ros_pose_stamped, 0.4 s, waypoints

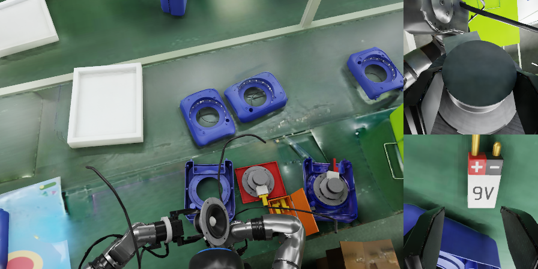R 176 -15 63, 14 8 -99, -50 86 0, 44. L 190 29 302, 18 -92 -35, 97 11 20, 52. Camera 47 34 1167, 42 -2 -91, -6 -100 0
right_pose: {position: {x: 0.1757, y: -0.0152, z: 0.0628}, orientation: {x: -0.260, y: 0.962, z: 0.018, w: 0.077}}
right_gripper: {position: 0.0439}
left_pose: {position: {x: 0.1896, y: 0.0289, z: 0.3018}, orientation: {x: 0.588, y: 0.572, z: -0.315, w: 0.477}}
left_gripper: {position: 0.0519}

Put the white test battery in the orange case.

right_pose: {position: {x: 0.1720, y: -0.0036, z: 0.0534}, orientation: {x: -0.262, y: 0.961, z: 0.023, w: 0.078}}
right_gripper: {position: 0.0447}
left_pose: {position: {x: 0.1892, y: 0.0293, z: 0.3016}, orientation: {x: 0.589, y: 0.573, z: -0.317, w: 0.473}}
left_gripper: {position: 0.0106}
